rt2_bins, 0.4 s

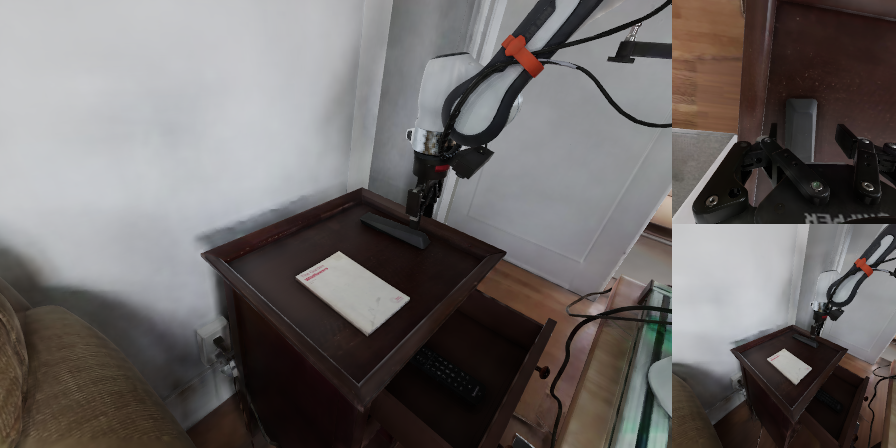R 488 -147 301, -6 -2 -100, -15 99 -1, 71. Camera 181 465 675, 59 -62 -52, -70 -72 7

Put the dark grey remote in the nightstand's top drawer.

0 128 128 128 128 128 128 50
